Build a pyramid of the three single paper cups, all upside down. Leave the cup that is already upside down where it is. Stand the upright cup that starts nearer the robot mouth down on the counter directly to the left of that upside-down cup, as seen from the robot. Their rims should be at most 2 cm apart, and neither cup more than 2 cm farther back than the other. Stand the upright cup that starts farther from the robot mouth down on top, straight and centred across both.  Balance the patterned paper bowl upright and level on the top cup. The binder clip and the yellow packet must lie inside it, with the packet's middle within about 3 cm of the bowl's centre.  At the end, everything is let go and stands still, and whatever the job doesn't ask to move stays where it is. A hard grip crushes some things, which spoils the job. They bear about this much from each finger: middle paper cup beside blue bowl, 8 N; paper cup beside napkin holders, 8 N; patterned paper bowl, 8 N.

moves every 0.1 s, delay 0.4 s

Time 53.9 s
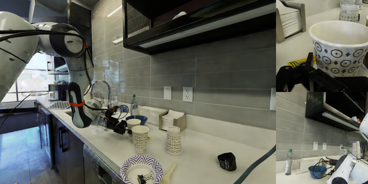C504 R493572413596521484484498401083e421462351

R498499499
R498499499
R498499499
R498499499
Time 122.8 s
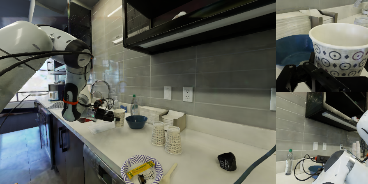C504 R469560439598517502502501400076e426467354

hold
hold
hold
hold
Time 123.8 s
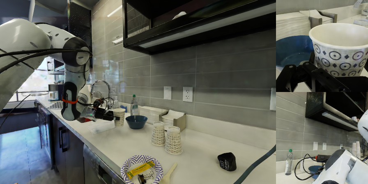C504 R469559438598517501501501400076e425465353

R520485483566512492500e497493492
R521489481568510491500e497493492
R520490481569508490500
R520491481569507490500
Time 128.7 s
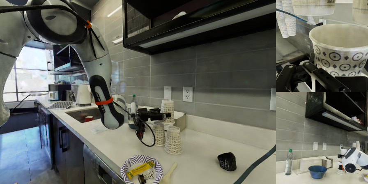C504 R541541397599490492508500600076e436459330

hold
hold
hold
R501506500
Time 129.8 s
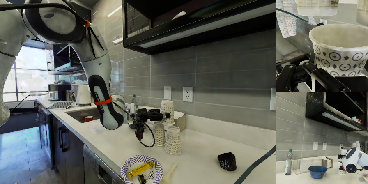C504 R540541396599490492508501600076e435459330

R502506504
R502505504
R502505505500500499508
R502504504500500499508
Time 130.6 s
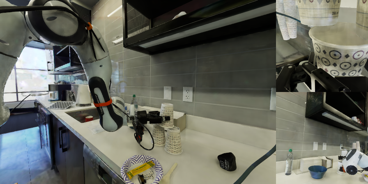C504 R539545395599491492508501600084e437460331

hold
hold
hold
hold
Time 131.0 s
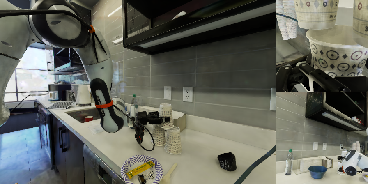C504 R540546396599490492508501600083e438461331

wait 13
R498489499
R497480498
R493469497
R488463496
R467470495
R448480495
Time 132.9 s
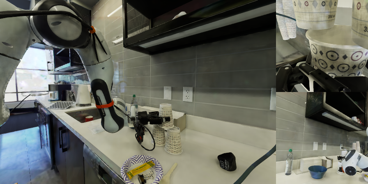C504 R541545396599490492508500600083e437461331

R429492491495503507460
R418500487489505510460
R422505473475510520460
R431508462464513529460
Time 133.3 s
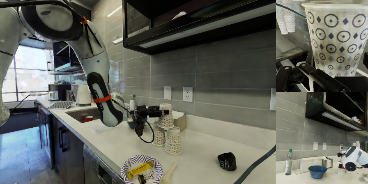C504 R536535398599488493507500600083e430455330

R440512453458511537460
R445512450456508542466
R446518449459503544475
R459514461471500533484
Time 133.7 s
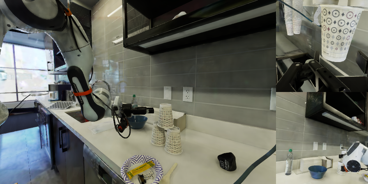C504 R516538395599501487513516598058e418450328

R460519461473499535493
R473516470481499525500
R466528466479496533500
R458538463478493541500
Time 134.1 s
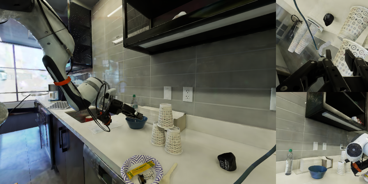C504 R500544383590532471505559580023e400444323

R454545459480490544500
R456544459484487543500
R474541464490489531500
R490540468495492521500
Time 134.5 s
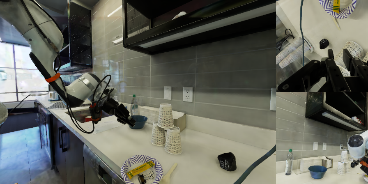C504 R490550374577551463482575564019e390443319

R501534476498495511500
R506530483499498507500
R507520491500499504500
R506514496
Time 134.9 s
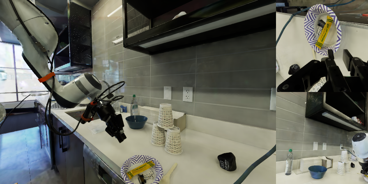C504 R480563363557571459446570548019e387442315

R504508499
R504505500
R504504500
R504504500
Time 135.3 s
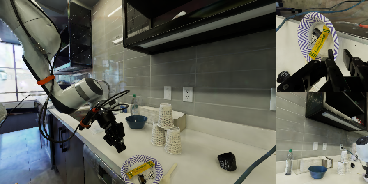C504 R481571358553575460440566544019e390442315

R503503500
R502503501
R501502502
R501500502
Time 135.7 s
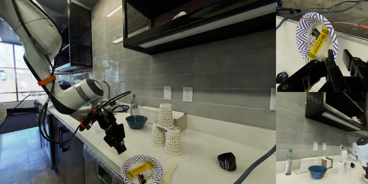C504 R481571358553575460440566545019e391442316

R501499503
R500499502
hold
hold
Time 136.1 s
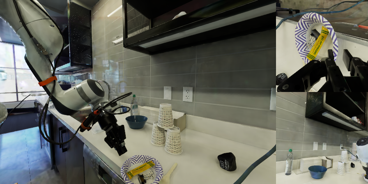C504 R481572357552576460439565545019e392442316

hold
hold
hold
R504505497
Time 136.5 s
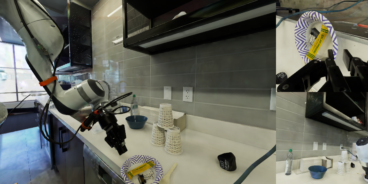C504 R482572358552576461439565545019e392442316

R507512494
R510517492
R511521492
R510520494
R509518496
R509516497
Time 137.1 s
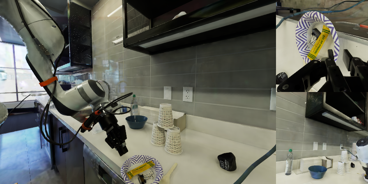C504 R483573356553575460439566544019e394443317

R508514497
R508514497
R508514496
R508513496
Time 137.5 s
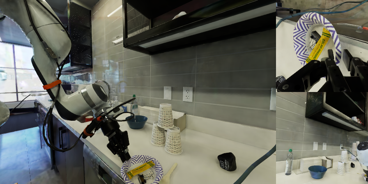C504 R485578354553575459439566544019e399443318

R508513496
R506510497
R504507499
R502505500
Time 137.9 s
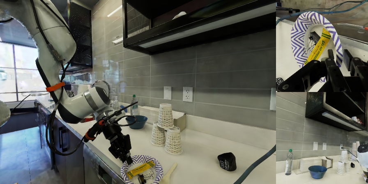C504 R488581353553575459439566544019e404444319

R501503501
R501502501
hold
R500501500501500499494
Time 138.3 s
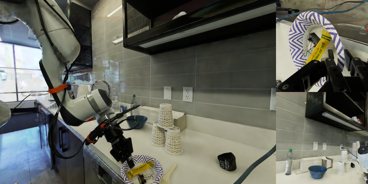C504 R489583351552575459439566544019e407444319

R500501500501500499494
R498501501500500500494
R498501501
R498500501
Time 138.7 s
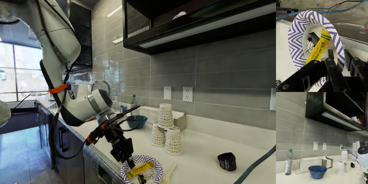C504 R490584352552575460439566545019e408444319

hold
hold
hold
hold
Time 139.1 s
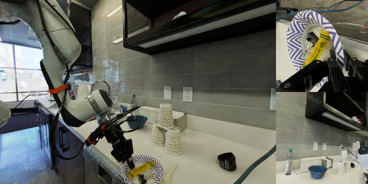C504 R490584352552575460440566545013e408445319

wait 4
R499499498497501497500
R500498498495501493500
R500498499493500490500
R501498502492499488500
R503499503492499488500
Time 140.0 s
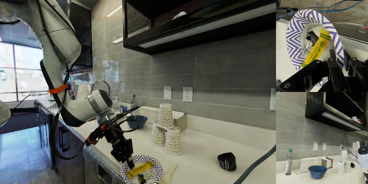C504 R490584352553575460440566545013e408445320

R504499504492499488500
R506495504495499492500
R506492505498498495500
R507485504501498499500
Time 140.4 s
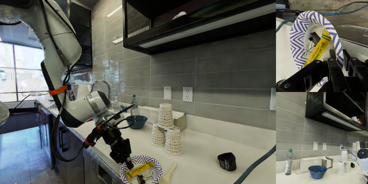C504 R489583350558568454446573541013e409445321

R507478503503498502500
R505474502505498505500
R504472500506498507500
R504476497504498505500
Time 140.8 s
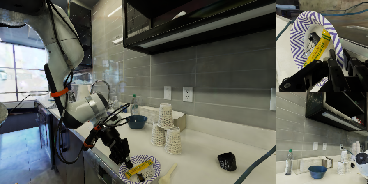C504 R489583351561562451451579537013e411446323

R502482495502498503500
R499490494501498502500
R497496494
R497497494
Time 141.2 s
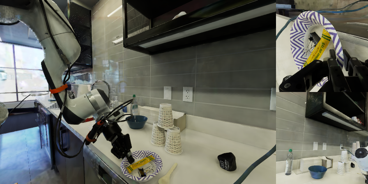C504 R490578353559566454448575541013e407445321

R498497494
R499496495
R500496496
R499497499
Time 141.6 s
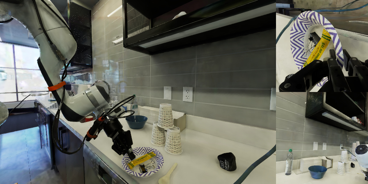C504 R490576352559567455447574542013e403444319

hold
hold
R500501502
R500501501
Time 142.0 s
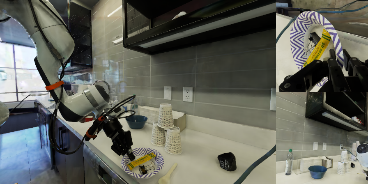C504 R490575351558568456446573541013e401443319

hold
hold
hold
hold
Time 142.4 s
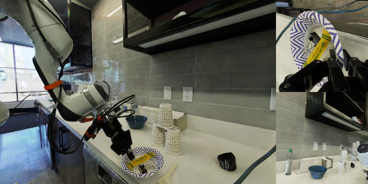C504 R490575351559568456445573541013e400443318

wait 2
R504491506500498500500
R507480512500496500500
R514462521500493501500
R519446529501490501500
R522435533501488500500
R522430534501487500500
R521430533501487500500
R520432533501487500500
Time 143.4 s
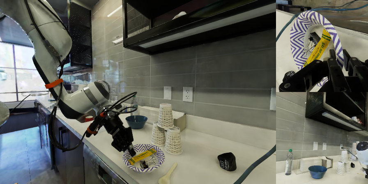C504 R493569355559569458442572538013e396443317

R521433533501487501500
R521435534501488501500
R523439536501488502500
R524442539501489502500
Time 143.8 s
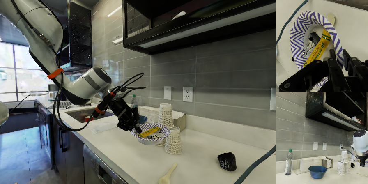C504 R498551364563570465438572532013e389442314

R527453542501491502500
R530462545500493502500
R532479547499497503500
R534492549499499503500
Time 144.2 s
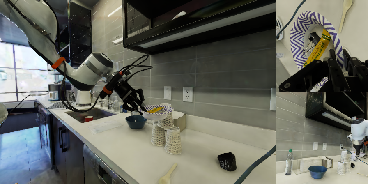C504 R505532373567570474435571525013e384442312

R533505547499500504500
R531511543498501503500
R528513536
R525512531
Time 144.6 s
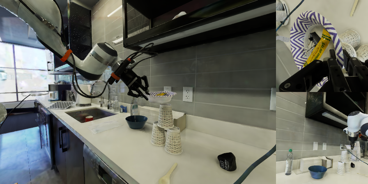C504 R511518385569570481434572522013e389442313

R519509522
R514505514
R509502508499502498500
R507500505499502497500
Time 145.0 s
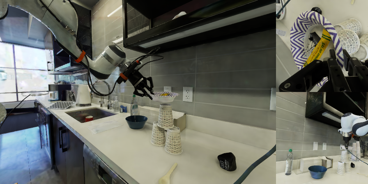C504 R519521396566573481430569521013e401443319

R505500504499502497500
R505500503499502497500
R504501503
R504502502
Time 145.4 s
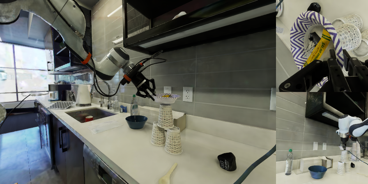C504 R521522399566573482430568520013e406444321

R504502501
R503501500
R502500499
hold
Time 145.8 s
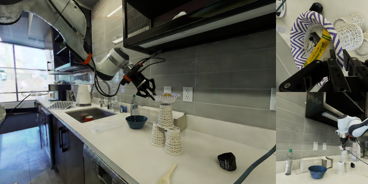C504 R521522399567571480432570520013e407445321

hold
R498499499
R498499499
hold
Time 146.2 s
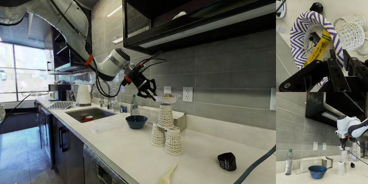C504 R522522400567571480432570521013e408445322

R499499498
R499499498
R499499498
R499499499
R498504498499500501500
R497508498498500502500
R497510498498500503500
R497512499498500503500
R497512500
R497513501
R498511501
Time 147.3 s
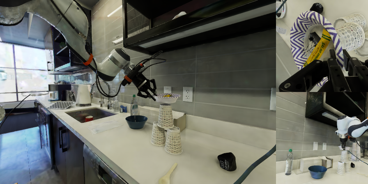C504 R522522399567571479432570521013e408445322

R498509501
R498507501
R498507501
R498506501500499501514
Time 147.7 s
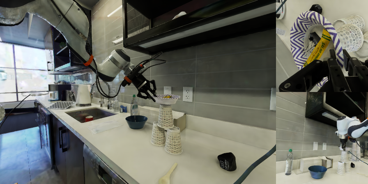C504 R522524399566572478431570520013e408445322

R498506501500499501514
R499504501500499501511
R499503502
R500502502
